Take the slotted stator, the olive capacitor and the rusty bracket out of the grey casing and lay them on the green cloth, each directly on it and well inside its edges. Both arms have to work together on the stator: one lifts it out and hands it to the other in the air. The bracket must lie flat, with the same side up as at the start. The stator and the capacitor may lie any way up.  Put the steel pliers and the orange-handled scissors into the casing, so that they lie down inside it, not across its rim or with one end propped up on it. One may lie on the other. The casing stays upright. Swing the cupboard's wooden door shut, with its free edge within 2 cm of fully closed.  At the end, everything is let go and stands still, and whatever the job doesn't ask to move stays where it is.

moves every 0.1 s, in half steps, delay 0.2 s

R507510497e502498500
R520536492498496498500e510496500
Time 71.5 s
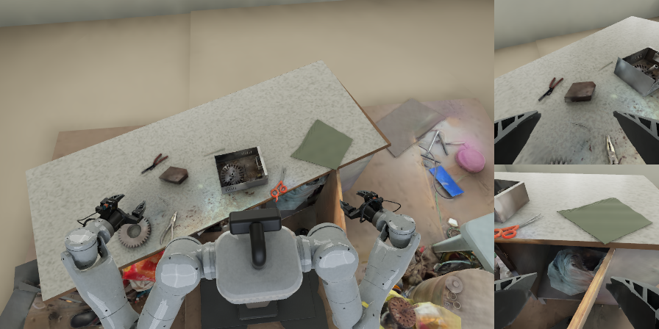C562 R597785361461557572589502546080e579760251 L395749349522557580596504471079e418747237

R539572479496492497500e520490500
R552602463493488497500e528486501
R558620444491488496500e534482502
R558626430491486494500e534480502
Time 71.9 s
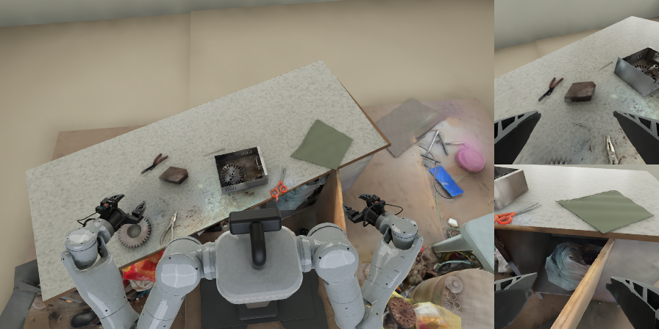C562 R603794359460558570587500550080e581759252 L395749349522557580596504471079e418747237

R555622417489486496500e534480502
R547606415487488495500e530482504
R535582425489492496500e522486502
R520550449494496499500e514490501
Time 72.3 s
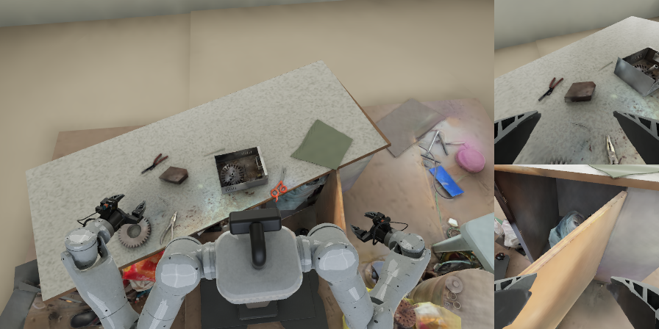C562 R616820343455565562580499560080e588756252 L395749349522557580596504471079e418747237

R508522477e506496501
R501506494
hold
hold
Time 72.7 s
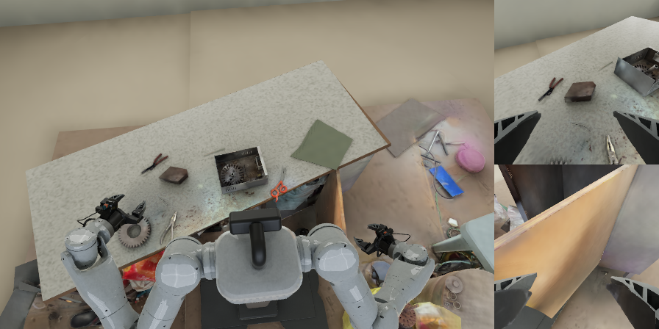C562 R618826336455567559579500561080e590754253 L395749349522557580596504471079e418747237

hold
R495502507e502500502
R481508525e501504504
R462514552504502501500e500508508
R441518574507504503500e498512512
R418520588507504505500e497514516
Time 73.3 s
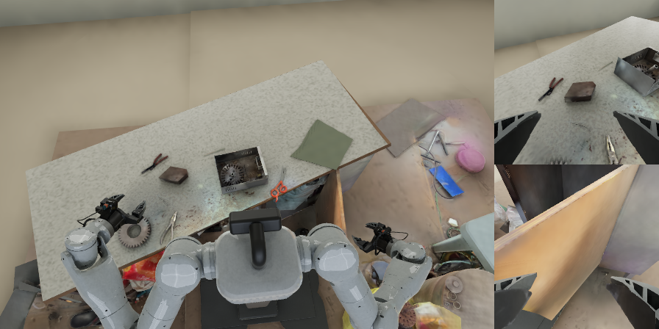C562 R616827340455566560580500560080e590755253 L395749349522557580596504471079e418747237

R400520599507504505500e496518520
R377518603507502507500e496520522
R361516598507504507500e496520524
R351510590507504507500e496518524
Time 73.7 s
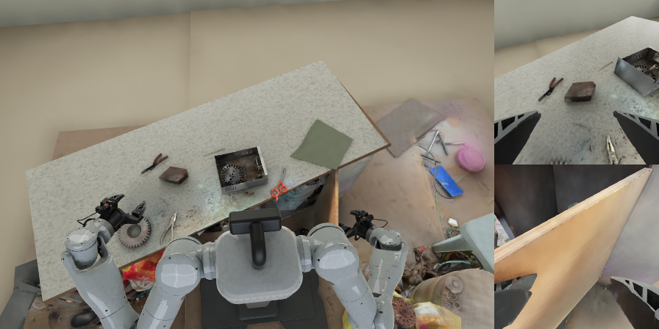C562 R600832358457563565583499556079e589757256 L395749349522557580596504471079e418747237

R343504578505504507500e496518524
R343498564505502505500e495518526
R346492548503500505500e494518523
R358488532501502504500e494516521
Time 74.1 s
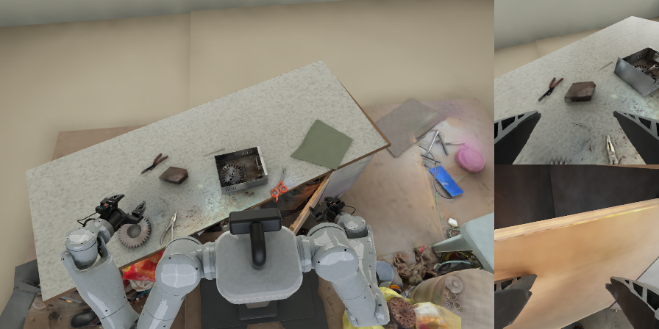C562 R569835377459558570586499551079e588761261 L395749349522557580596504471079e418747237

R372480522e494512519
R386480509502500502500e497510516
R410482503e497508514
R433486498e498506510
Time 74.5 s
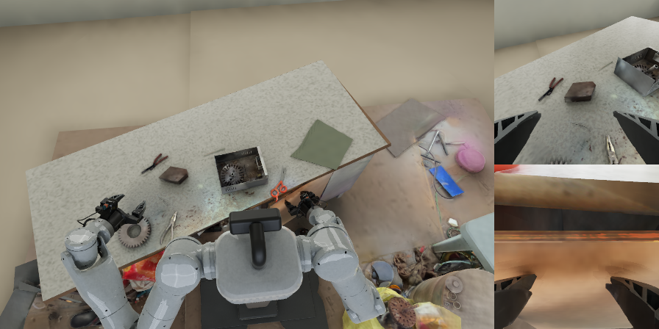C562 R544832382460557572587500548079e587764265 L395749349522557580596504471079e418747237

R462490499e499504506
R484494501e499502504
R496498501
hold
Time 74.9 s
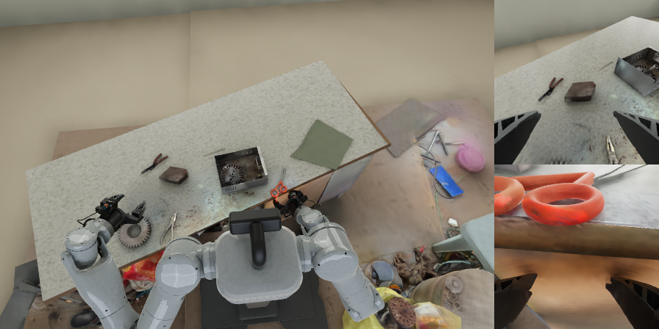C562 R535831381459557571587500549079e587765266 L395749349522557580596504471079e418747237

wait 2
R497498504
R497500506
R497500507
R497502507
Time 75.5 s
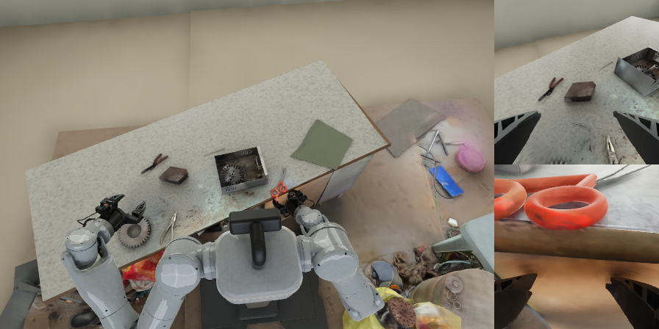C562 R534830382459557571587500549079e587765267 L395749349522557580596504471079e418747237

R497502506
R497502506
R497500507
R496498509
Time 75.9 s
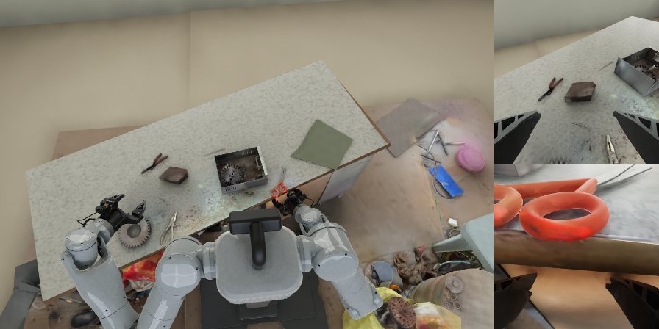C562 R534830383459557571587500549079e586766268 L395749349522557580596504471079e418747237

R500500500
R500500500500500500500
hold
hold
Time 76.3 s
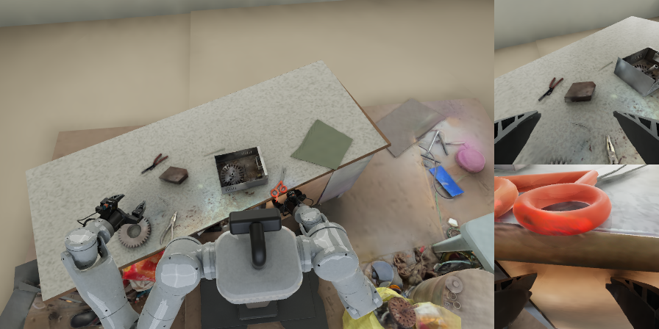C562 R534831383460558571587501549079e587766268 L395749349522557580596504471079e418747237

R515472472502498500471
R533444443502498500471
R530422447508490501484
R517406466515480505500
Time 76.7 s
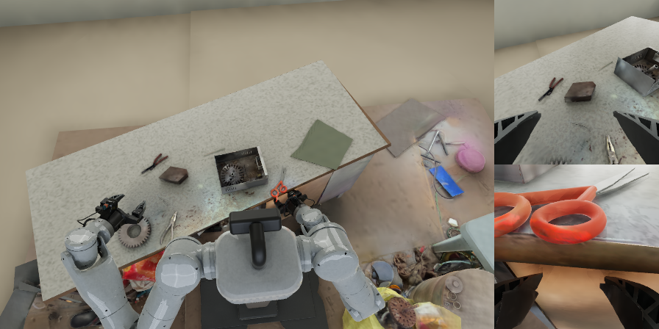C562 R536827380459557571587501550060e589763265 L395749349522557580596504471079e418747237

R509398485519476506500
R507398493522474504500
R492402500524474504500
R480408506524476504500
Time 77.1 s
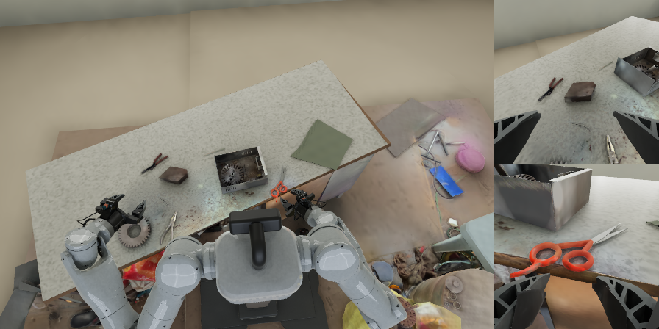C562 R538807374446546570579498562051e598753259 L395749349522557580596504471079e418747237

R457414512523474506500
R442422515523474506500
R429424519523474506500
R423424520523472506500
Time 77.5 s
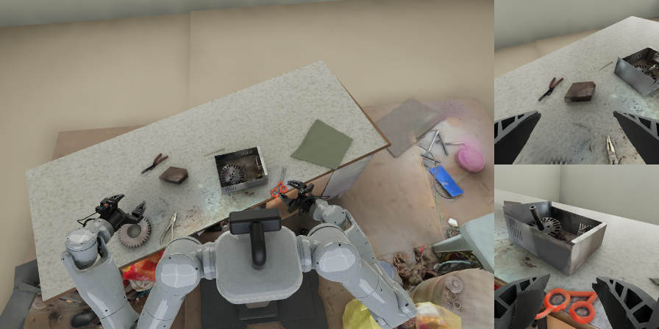C562 R531789376432532566566490574051e603749262 L395749349522557580596504471079e418747237

R423424522525472507500
R422424524525474507500
R423426522525474507500
R423424522525472507500
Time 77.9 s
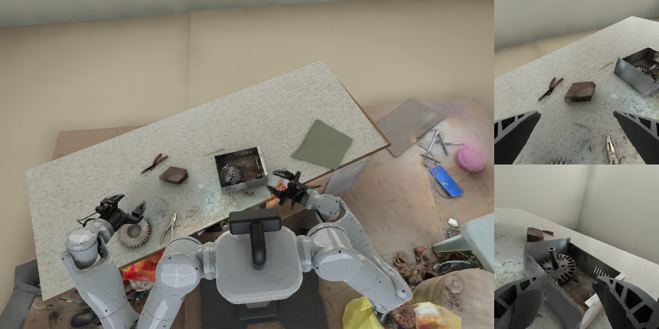C562 R516773379419518555552480583051e604754273 L395749349522557580596504471079e418747237

R456454516515484505500
R488482510506496501500
hold
hold
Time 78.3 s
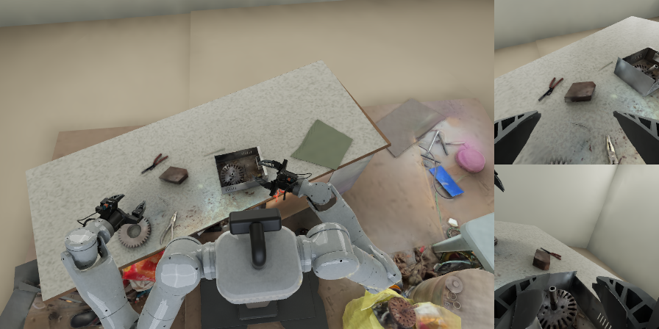C562 R504762383411508545541470586051e602760286 L395749349522557580596504471079e418747237

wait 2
L500500502e496498501
L500498508499504504500e487492504
L503498519496508509500e472484509
L505498527495512513500e459476515
L509498536493516517500e447468521
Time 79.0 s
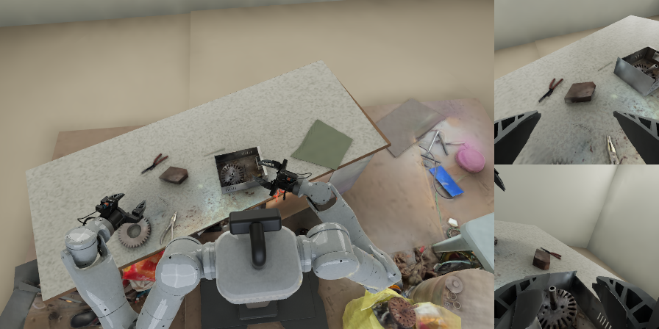C562 R504762383411508545541470586051e602760286 L395749350522557579595506469079e416746237

L514500545492520521500e437458531
L521500553492524523500e432450538
L528502558489528524500e428444549
L535506562489532526500e427438562
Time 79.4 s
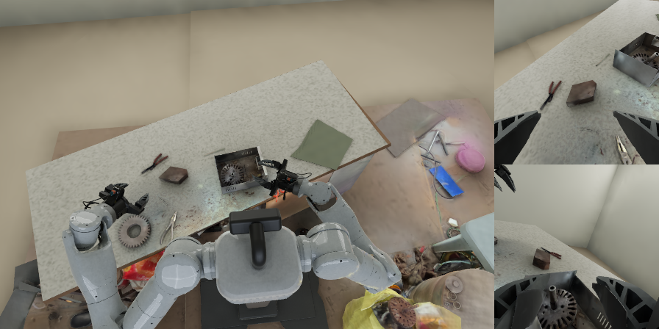C562 R504762383411508545540470586051e602760286 L398748360524565572587518455079e403737244

L544510567490534529500e432434570
L552516569490534529500e438430582
L565522567490538531500e446426593
L575528565490540531500e454426603
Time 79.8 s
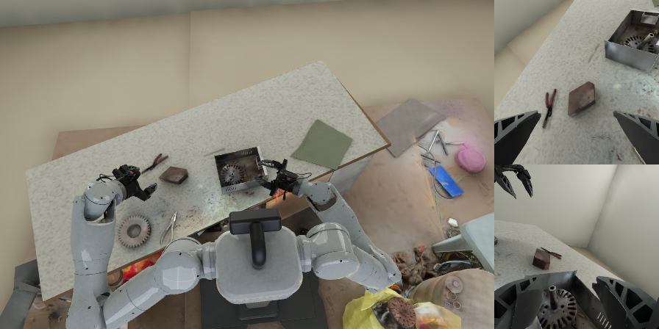C562 R504762383411508545540470586051e602760286 L406749372526573563572529437079e391726256

L584534561489542528500e466428614
L591540556489542528500e479432620
L599546549490542529500e493438623
L606552541493544525500e507446623
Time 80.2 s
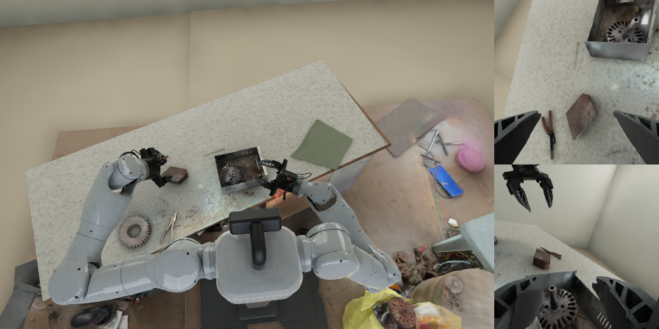C562 R504762383411508545540470586051e602760286 L422754385525582550543537418079e383712277

L606554532493544525500e518448619
L604554522494542523500e531456618
L606558512494542521500e540466611
L601560503492540519500e546472602
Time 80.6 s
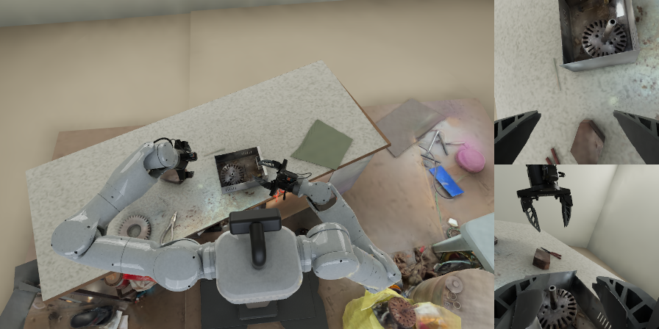C562 R504762383411508545540470586051e602760286 L443764393523589539508538408079e384700302

L596556496495536515500e550478593
L587552490495532513500e550484579
L576550484496530511500e548490568
L564542486498526510500e544494555
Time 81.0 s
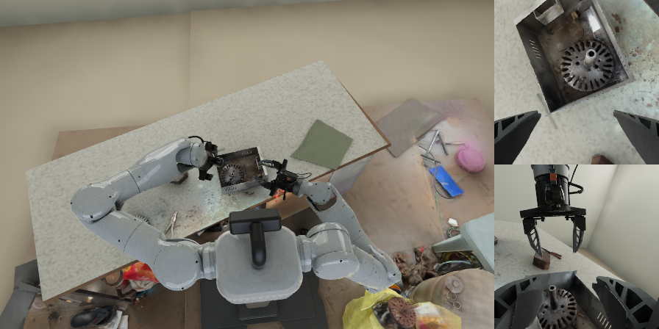C562 R504762383411508545540470586051e602760286 L464775394521593529478534408079e393695322

L552536485497520507500e538496544
L539526489497514506500e529498532
L522516494500508502500e517500517
L507506497e505500505
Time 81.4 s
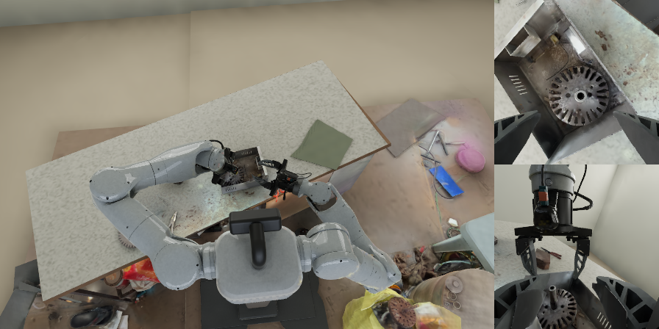C562 R504762383411508545540470586051e602760286 L478783391520595524460530413079e402693333

hold
hold
hold
hold
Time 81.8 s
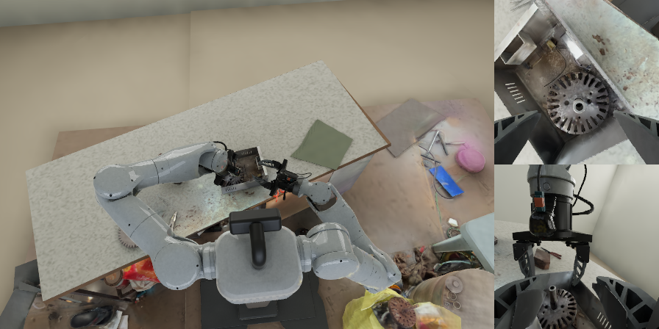C562 R504762383411508545540470586051e602760286 L478784390520595524459530414079e403693335

L502512502500500500460
L503524505498500500460
L504532503498500500471
L503532505498500498490
L504532503e516492513
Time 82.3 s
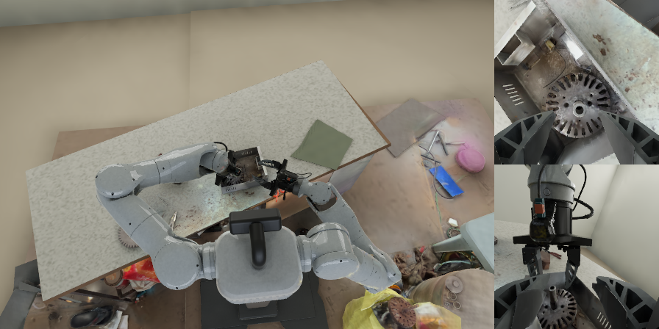C562 R504762383411508545540470586051e602760286 L479786391520595523459530414042e404694336

L501530504e520486514
L495516503500500502463
L498504502500500502463
L500500502500500500478
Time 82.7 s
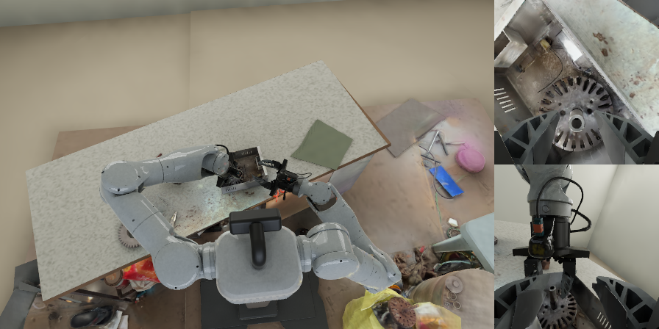C562 R504762383411509545540470586051e602760286 L480792391521595523459530414029e406694338

L500500500500500500486
L500500500500500500486
L500500502500500500486
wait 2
L504488503
L505476505
L512448510
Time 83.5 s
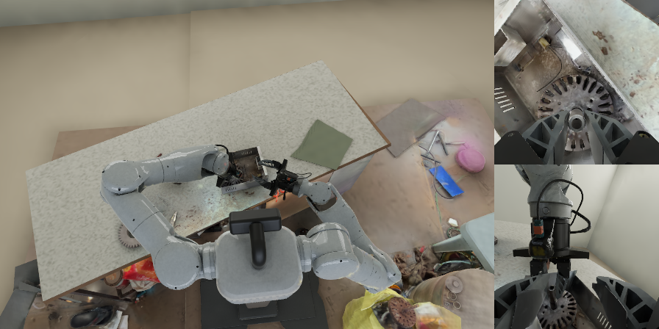C562 R504762383411509545540470586051e602760286 L479792391521595522459529414015e407693338

L517424517
L517416517e508454489
L513416515e507454487
L508418512
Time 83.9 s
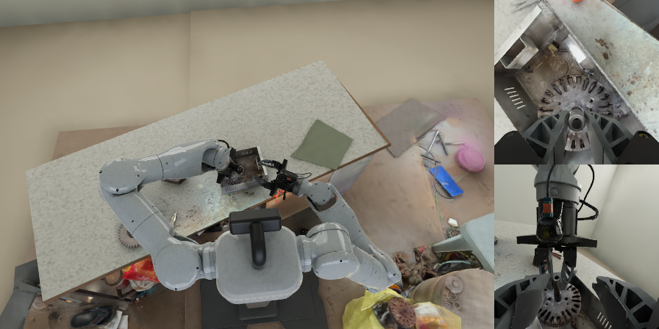C562 R504762383411509545540470586051e602760286 L481783392521596521459528413015e407689337

L504416509
L498414510
L494414509
L498446510
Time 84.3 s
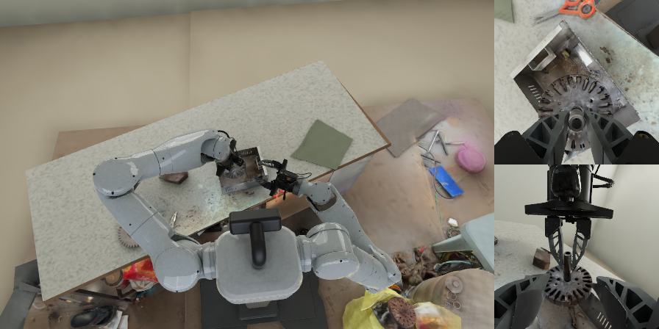C562 R504762383411509545540470586051e602760286 L482768392520596521458527413015e408682334

L502474511
L503492505
L503492505
L501492504
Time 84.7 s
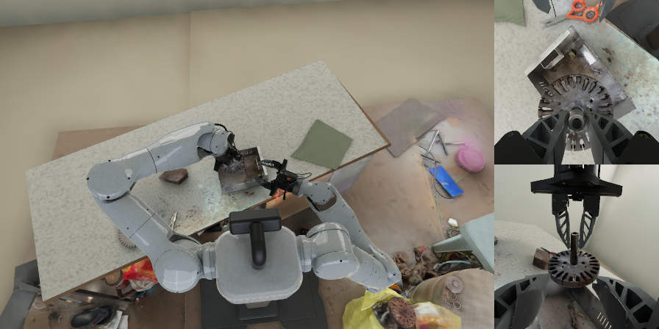C562 R504762383411509545540470586051e602760286 L481760393521595522459529414015e407678331

L501492504
L501494504
L502496502
hold
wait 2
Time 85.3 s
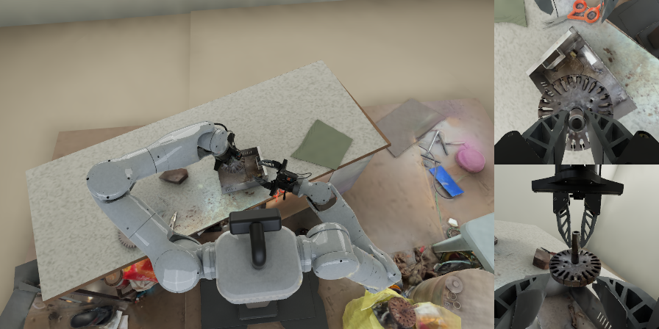C562 R504762383411509545540470586051e600761287 L481760393521595522459529414015e407678331

hold
R490504510500502502500e488512508
R463514536498504502500e460536529
R424516559498506500500e428558560
R388500566e407562584
R374484553504498501500e408548588
R402478532504494499500e432526567
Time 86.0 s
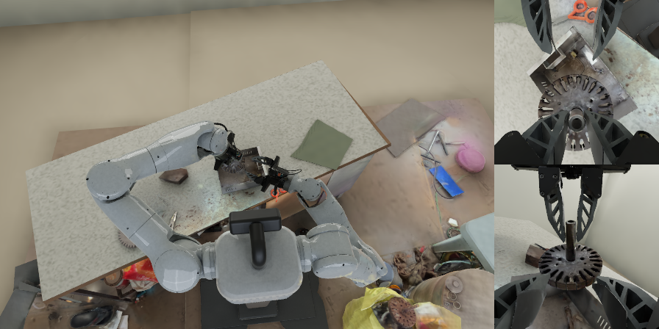C562 R491766392413511548543471585051e592768295 L481760393521595522459529414015e407678331

R455482514e469510533
R489492504
hold
hold
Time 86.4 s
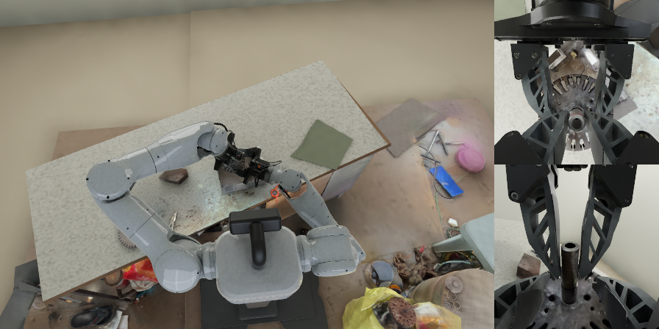C562 R479764397412511546541469586051e582772304 L481760393521595522459529414015e407678331

hold
R498498500500500502460
R500500500500500502460
R500500500500500500464
R502500500500502500483
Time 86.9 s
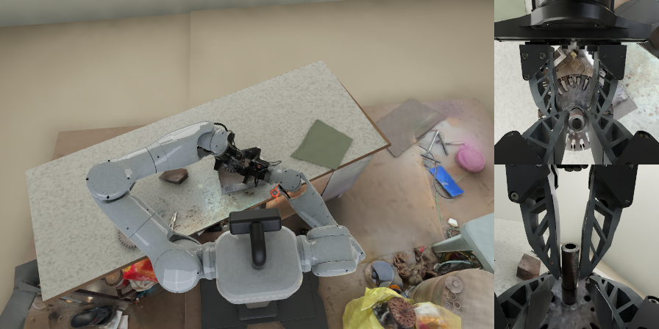C562 R479764396412510545541469586018e582773304 L481759394521595522459530414015e407678331

R502500502500502500487
R502500502500500500487
R502500502500500500487
hold
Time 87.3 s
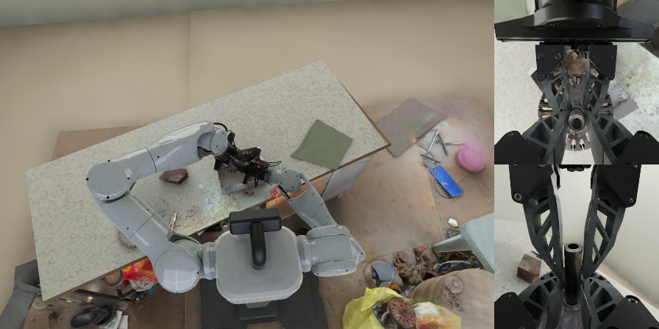C562 R479764396412510546541470586015e582773304 L481759394521595523459530414015e407678331

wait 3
L500502500500500500518
L500502500500500500518
L500502500500500500514
R496486497
R496488497
R496490497
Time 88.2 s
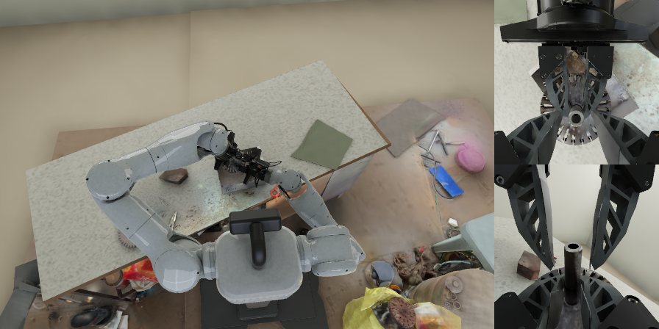C562 R480765397412512546541470586015e582773304 L481759394521595523459530414031e407678331

R498494498
R498496500 L491458484500502502500
L484414468500504502500
L493430482
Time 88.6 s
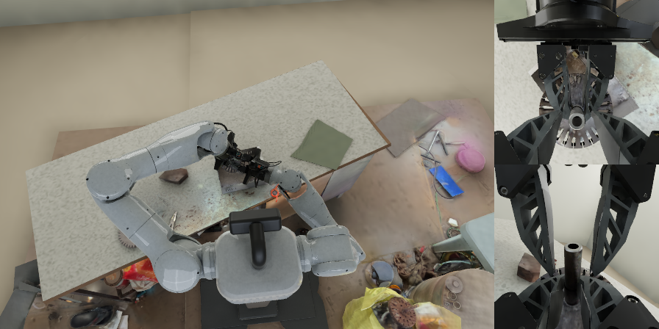C562 R479764396412511546541470586015e582773304 L480757392520596521458528414031e406677330

L501474496
L501498496
hold
hold
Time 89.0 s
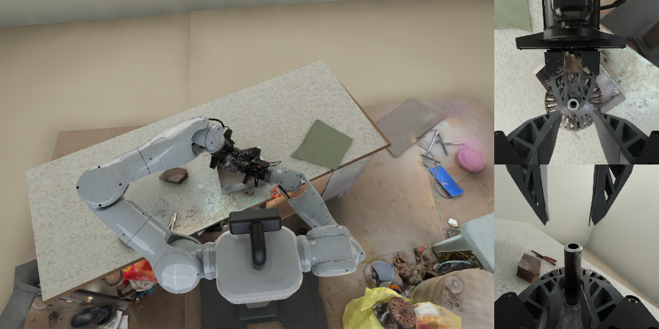C562 R479764396412511546541470586015e582773304 L479749390521595523457530415031e405674326

L498502502e500500500
L488512510505504505500e502498500
L475524524512508510500e502494498
L463534532517512517500e504490499
L452544538520514522500e506488499
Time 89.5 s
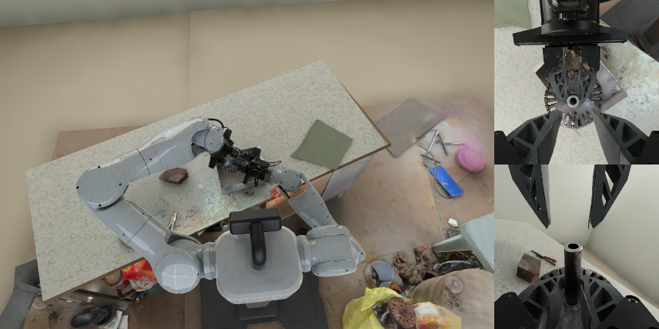C562 R479764396412511546541470586015e582773304 L477750392519595525455531417031e405674326

L444550536522520525500e507486497
L439554533521526526500e507484495
L434556526521532530500e509482494
L432560516516536532500e509480494
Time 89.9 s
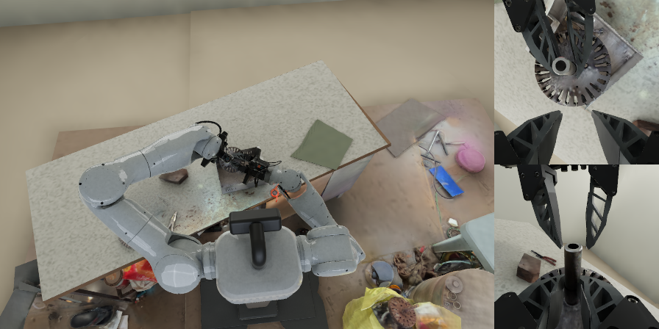C562 R479764396412511546541470586015e581773304 L468758400509592538439535429031e406672325

L431562499510540530500e510478492
L430566483507544528500e510478488
L430568462499546526500e510476488
L428572440491546527500e510478488
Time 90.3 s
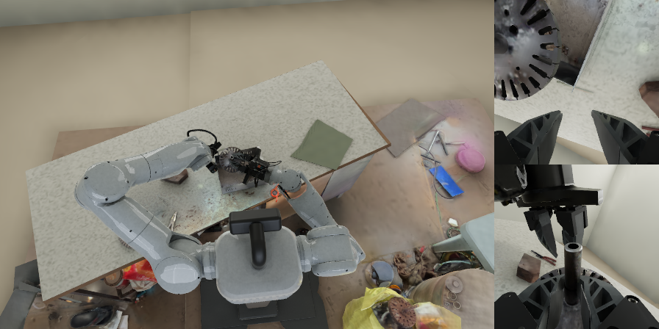C562 R479764396412511546541470586015e581773304 L453772403503587549412526459031e408668324

L425570423485544524500e511478486
L425568404478542520500e509478485
L423560390474538518500e509478483
L425552380471532515500e509478483
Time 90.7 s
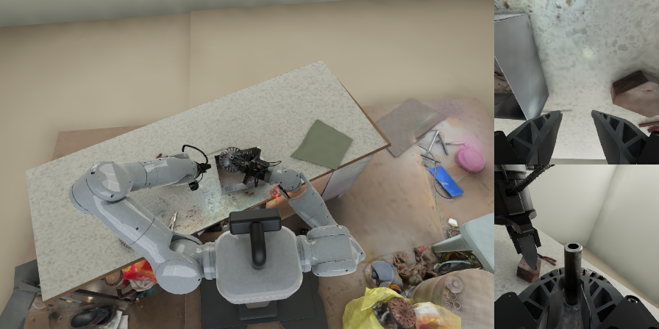C562 R479764396412511546541470586015e581773304 L440786388503592540401508491031e410663321

L427544372467526512500e509480483
L432534375468522508500e509482485
L437524380470518507500e509484485
L447514392473514505500e507486487
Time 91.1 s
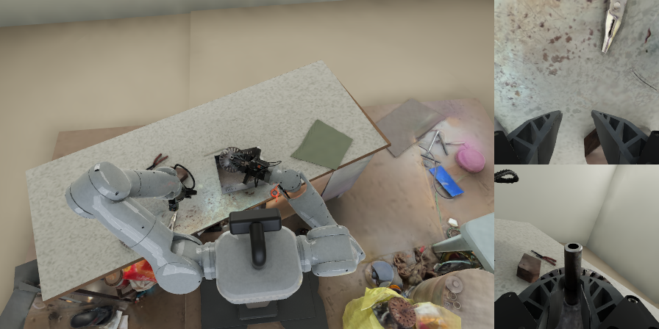C562 R479764396412511546541470586015e581773304 L426795363502598518401500513031e412659318

L458506411477510504500e506488489
L470502435483506503500e504492491
L483500460489502502500e503494494
L493500484e502498498
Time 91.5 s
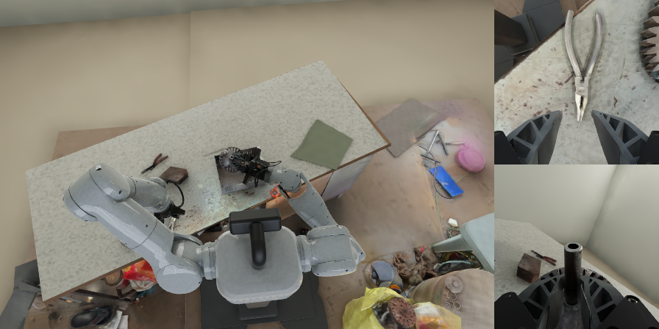C562 R479764396412511546541470586015e581773304 L418797346500600503402500521031e413657316

hold
hold
hold
hold
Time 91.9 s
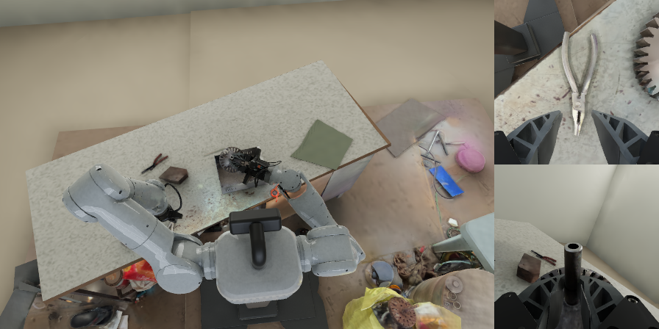C562 R479764396412511546541470586015e582773304 L416797343500600500402500521031e413657316

R518506522500508500490e500500498
R571522579500526500490e502500498
R649542648500548498490e502498498
R731560690498568498490e504498501
R660540620498546498490e504498499
R695542608498552500490e504498499
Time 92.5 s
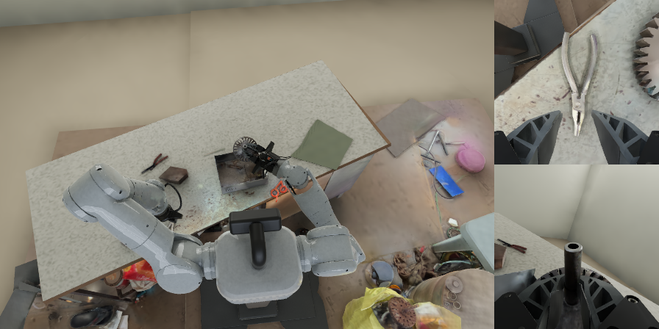C562 R505771422429510570565470570015e582773304 L416797343500600499402500521031e413657316

R775558615498570502490e505498497
R730548586496556497490e507498497
R713544547498548500490e505498497
R744550532497556504490e502500498
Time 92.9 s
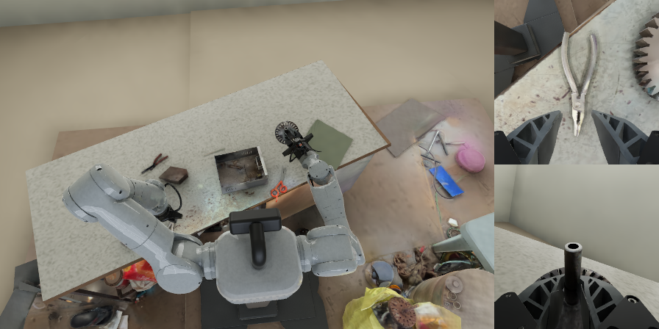C562 R544779440458511590585471543015e582772304 L416797343500600500402500521031e413657316

R775556520496564501490e507498497
R665534497498538500490e505498497
R562516494498512500490e502498498
R516502499
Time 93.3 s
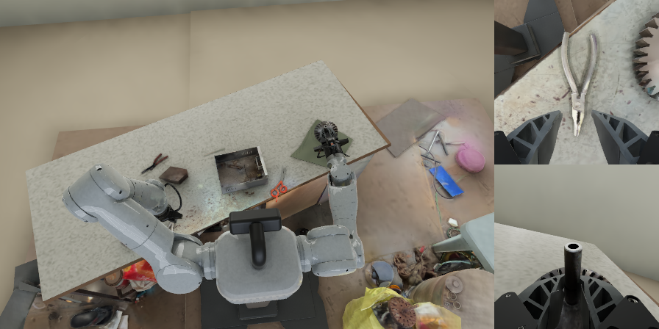C562 R591789446495512599596473509015e583772304 L416797343500600500402500521031e413657316

R506496501
R506496501
R506494501
R506494501
